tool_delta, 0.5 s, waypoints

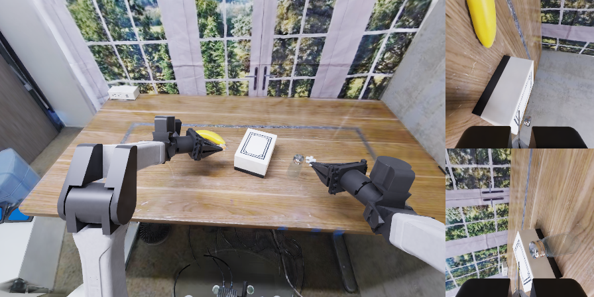R 260 462 391, -20 33 92, 6 94 -33, 0. L -13 504 496, 83 33 44, 24 -94 26, 0. Camera 617, 0 71 70, 100 0 0

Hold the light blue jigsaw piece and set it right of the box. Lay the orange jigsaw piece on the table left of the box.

R566559529462497496499 L533461494534517504499
